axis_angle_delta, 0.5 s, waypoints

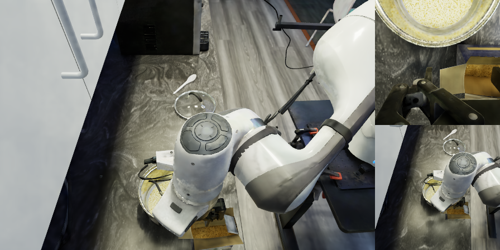R 685 317 132, 7 0 -100, -99 -8 -7, 78. Camera 697 523 739, -3 -65 -76, -100 5 0

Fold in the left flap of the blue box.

position: -3.1 1.1 2.2; rotation: 0.05 1.00 0.05 3.5; gripper: 5.4
